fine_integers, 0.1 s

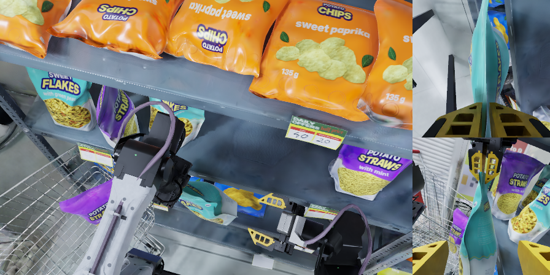R 175 -7 189, 9 100 -4, 94 -7 34, 58. L 188 176 203, 20 -15 -97, 95 -23 23, 4. Camera -92 34 1059, 43 12 -89, 27 -96 0
17504,-712,18908,-11281,-14589,-14958,5774,18789,17608,20276,22953,17767,969,438

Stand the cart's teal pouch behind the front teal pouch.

17504,-713,18902,-11267,-14598,-14978,5842,19162,14238,18602,22749,17548,-512,0
